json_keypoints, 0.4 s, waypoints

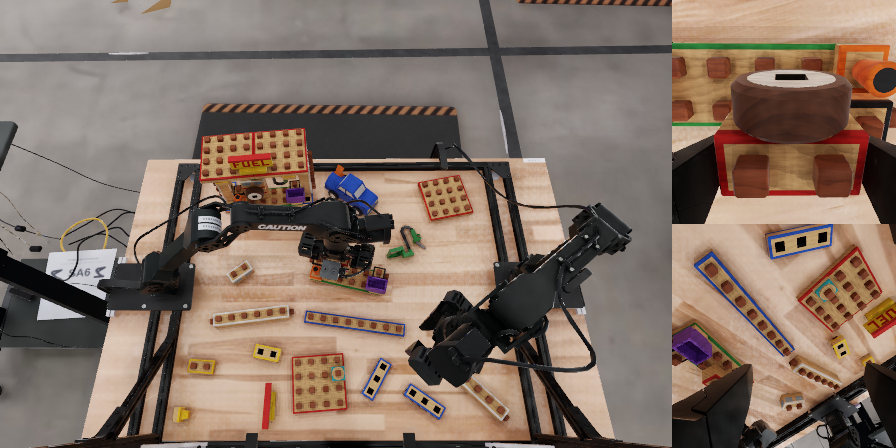R -172 -140 247, 2 50 -87, -78 55 30, 59. L 52 17 78, 1 0 -100, 24 97 0, 63. Camera -296 6 1050, 42 1 -91, 0 -100 -1
{"right": {"points": [-174.7, -200.0, 350.8, -141.6, -162.3, 234.9, -203.0, -118.6, 258.5]}, "left": {"points": [50.6, 16.7, 197.8, 61.4, 57.3, 77.9, 41.7, -23.6, 77.7]}}

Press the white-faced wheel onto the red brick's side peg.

{"right": {"points": [-174.3, -199.6, 350.7, -141.7, -161.3, 235.0, -202.3, -118.5, 258.2]}, "left": {"points": [50.1, 18.0, 185.9, 60.0, 52.0, 66.2, 43.4, -15.0, 65.7]}}
